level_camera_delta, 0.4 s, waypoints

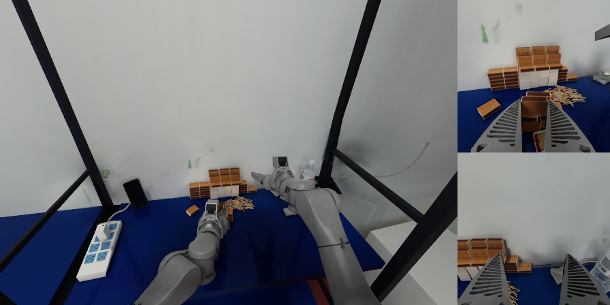R 174 492 677, -7 44 90, 100 0 8, 119. L -44 603 568, 6 44 90, 100 0 -6, 48. Base. Camera 685, 0 49 87, 100 -1 0

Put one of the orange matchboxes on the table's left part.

R500500500500500500500 L502496500501500500498 B500500500
